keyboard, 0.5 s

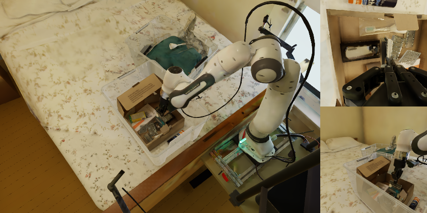R 12 1192 654, -18 97 -19, -76 -26 -60, 3. Camera 1262, 0 86 51, 100 0 0

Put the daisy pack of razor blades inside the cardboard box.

> d1 r1 w1 z13
